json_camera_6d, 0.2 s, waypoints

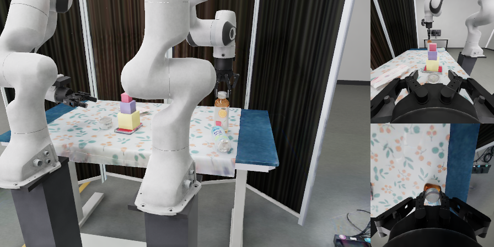R 161 -131 1249, 1 93 36, 98 6 -18, 39. L -439 -96 1338, 96 27 -9, -19 36 -91, 85. Camera 519, 0 -93 -37
{"right": {"position": [0.161, -0.131, 1.249], "rotation": [0.195, -0.358, 0.913, 0.981, 0.064, -0.185], "gripper": 0.039}, "left": {"position": [-0.439, -0.096, 1.338], "rotation": [0.219, -0.893, -0.394, -0.188, 0.357, -0.915], "gripper": 0.085}}

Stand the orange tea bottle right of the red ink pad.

{"right": {"position": [0.159, -0.138, 1.246], "rotation": [0.189, -0.359, 0.914, 0.982, 0.059, -0.180], "gripper": 0.000}, "left": {"position": [-0.438, -0.096, 1.337], "rotation": [0.227, -0.889, -0.398, -0.191, 0.360, -0.913], "gripper": 0.085}}
